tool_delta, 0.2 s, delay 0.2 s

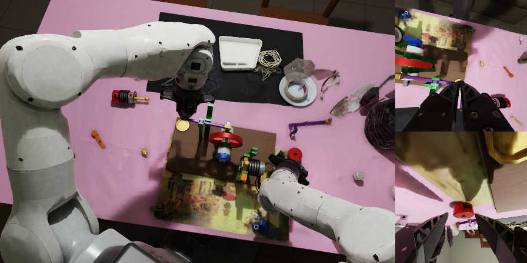R 338 917 213, 46 72 52, -75 0 66, 56. L -39 744 306, -15 96 -25, -99 -15 3, 0. Camera 960, 0 95 33, 100 0 0

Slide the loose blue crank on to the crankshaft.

R548456422517532540499 L500500500500500500500
